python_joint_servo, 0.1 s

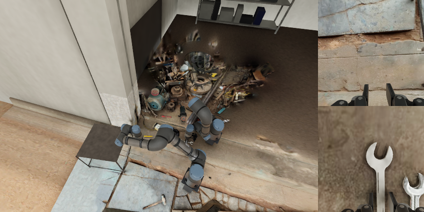R joints -28 -125 -158 13 90 -134, 238 -119 164, 1 -1 -100, -28 96 -1, 26. L joints -79 -144 -56 -256 -90 -270, 603 262 327, -9 -2 -100, 98 19 -9, 29. Camera 35 817 1882, 34 -55 -76, -85 -53 0
right.servo_j([-0.485, -2.182, -2.756, 0.222, 1.563, -2.338])
right.gripper.move(0.026)
left.servo_j([-1.380, -2.514, -0.970, -4.463, -1.568, -4.720])
left.gripper.move(0.029)

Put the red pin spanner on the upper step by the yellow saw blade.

right.servo_j([-0.490, -2.123, -2.760, 0.168, 1.564, -2.342])
right.gripper.move(0.027)
left.gripper.move(0.030)
